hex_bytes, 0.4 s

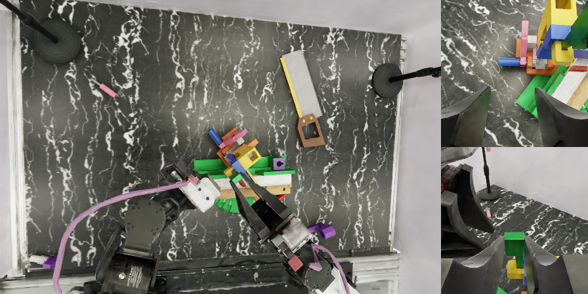R 128 487 -106, -60 -17 78, 79 0 61, 22. L 48 549 -82, 69 44 58, 64 1 -77, 50. Camera 723, 18 98 -7, 98 -18 0

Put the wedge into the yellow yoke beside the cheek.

77D8117ED800800800FFF8008008008008008006F7
